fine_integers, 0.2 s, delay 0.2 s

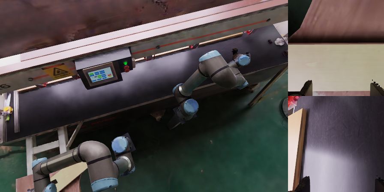R 229 -936 142, 42 -51 -75, -81 16 -57, 88. L -27 853 154, 8 2 -100, -20 98 0, 81. Camera -119 172 1387, 29 -15 -94, -46 -89 0
22922,-93577,14209,-16737,23530,-10943,8758,-2671,85272,15441,-3031,30435,129,8096

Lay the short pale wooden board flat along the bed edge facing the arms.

22934,-93571,14201,-16723,23548,-10929,8742,-8991,84793,6619,-3162,30213,199,8121
